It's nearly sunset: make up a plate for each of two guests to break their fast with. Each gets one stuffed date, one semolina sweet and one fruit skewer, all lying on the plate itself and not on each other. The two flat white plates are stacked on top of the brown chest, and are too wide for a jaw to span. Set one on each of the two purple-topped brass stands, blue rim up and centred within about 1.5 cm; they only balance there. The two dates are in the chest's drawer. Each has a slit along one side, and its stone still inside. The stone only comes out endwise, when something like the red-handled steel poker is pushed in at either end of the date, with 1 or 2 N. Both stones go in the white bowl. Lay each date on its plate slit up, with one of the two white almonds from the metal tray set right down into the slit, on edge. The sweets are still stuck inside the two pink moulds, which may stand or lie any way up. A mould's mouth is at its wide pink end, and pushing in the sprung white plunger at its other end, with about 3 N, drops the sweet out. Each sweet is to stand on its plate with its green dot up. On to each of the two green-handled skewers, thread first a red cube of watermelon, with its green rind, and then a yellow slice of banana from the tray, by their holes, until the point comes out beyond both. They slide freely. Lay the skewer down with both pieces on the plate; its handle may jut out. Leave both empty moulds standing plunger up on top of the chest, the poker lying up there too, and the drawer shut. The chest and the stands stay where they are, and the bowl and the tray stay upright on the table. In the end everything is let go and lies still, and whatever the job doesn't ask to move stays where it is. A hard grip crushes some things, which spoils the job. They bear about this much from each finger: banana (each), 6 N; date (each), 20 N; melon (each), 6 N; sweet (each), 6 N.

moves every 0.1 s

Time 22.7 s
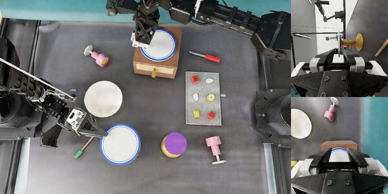C573 R495666350473596504517500599049 L470674269587500451500600500025

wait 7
R500505499
R500509499
R500512499
R502511499
R502511498
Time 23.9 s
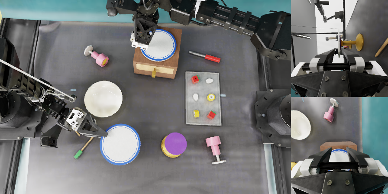C573 R494667350472596505517500599049 L470674269587500451500600500025

R503514498
R503516498
R503517498
R502514497
R503513497
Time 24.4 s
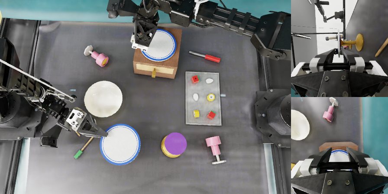C573 R494669351471596506517500598049 L470674269587500451500600500025

R503511497
R503511497499499497500
R502510497499499497500
R502510497
R502509498
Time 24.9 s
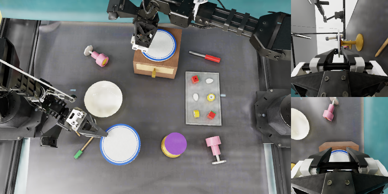C573 R494670350472596505517500599049 L470674269587500451500600500025

R502506499
R501504499
R501504500
R501502500
hold
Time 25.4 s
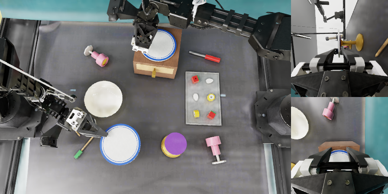C573 R495671350474596504517500599049 L470674269587500451500600500025

hold
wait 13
R504499501
R508499500500500501500
R515499499
R521499499
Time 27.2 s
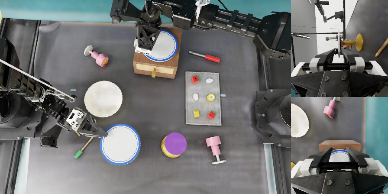C573 R497672348473596504516500599049 L470674269587500451500600500025

R516499500
R516499501
R517499503
R518500503
R513499505
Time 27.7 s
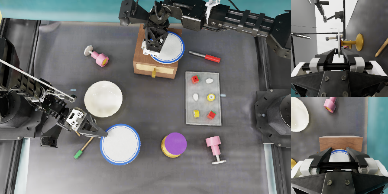C573 R502672347473596504515500599049 L470674269587500451500600500025

R511499505
R512499504
R513500504
R513499504
R513500504
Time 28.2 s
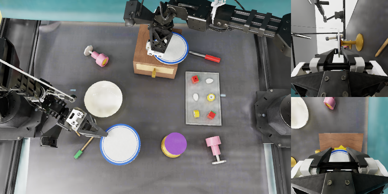C573 R506672346473596504515500599049 L470674269587500451500600500025

R511499504
R508500505
R506499505
R505500505
R505499506
R505499506
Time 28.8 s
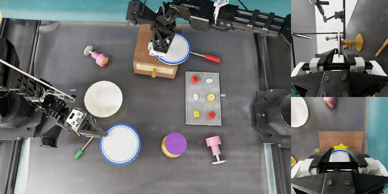C573 R507672346473596504515500599049 L470674269587500451500600500025

R504500505
R503500504
R502499503
R500499500
R500499500
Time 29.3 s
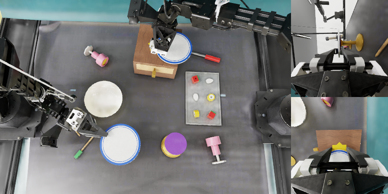C573 R508672348473596504517500599049 L470674269587500451500600500025

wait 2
R497489500 L493501506
R494478500 L486501510
R497472512508498505500 L482501515
R502472523515496509500 L480502514
R509478529518495510480 L483498512
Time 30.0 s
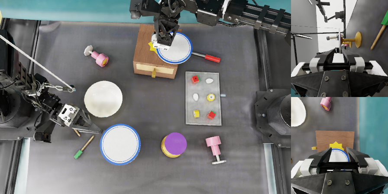C573 R509664352469594513513490599044 L464673273587500451501600501025

R516487531519495509480 L486494511499499502500
R518493529519494508489 L495492509499498503500
R518494526519494507500 L503490507499498503500
R517496523520493507500 L507491506499498504500
R516498521520492506500 L511492507499497504500
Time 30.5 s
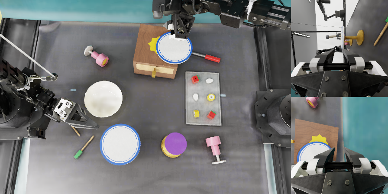C573 R518661364457583536505462592029 L463669276588503453497600499025

R516499518519492505500 L514493509499496504500
R515501516519491504500 L517493509499495503500
R516502514519491504500 L518492508499495503500
R515502512519490504500 L518492506499496504500
R515503508518490503500 L519492508499496504500
